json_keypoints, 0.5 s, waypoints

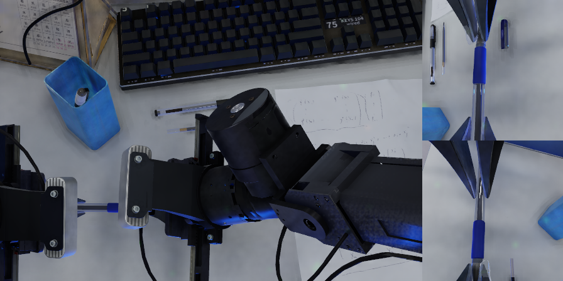R 287 102 99, 18 78 -60, 97 -3 26, 7. L 288 188 98, 36 -65 -67, -87 2 -49, 9. Camera -5 0 715, 52 5 -85, 1 -100 -6
{"right": {"points": [265.7, 8.2, 170.6, 274.3, 102.5, 95.6, 300.6, 101.7, 102.6]}, "left": {"points": [245.3, 265.9, 178.1, 275.7, 187.9, 90.9, 301.0, 187.2, 105.2]}}

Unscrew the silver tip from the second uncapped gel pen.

{"right": {"points": [234.6, 8.1, 155.3, 277.6, 100.6, 91.4, 293.1, 100.0, 104.0]}, "left": {"points": [278.2, 265.0, 188.2, 278.3, 187.7, 95.9, 298.1, 187.5, 98.2]}}
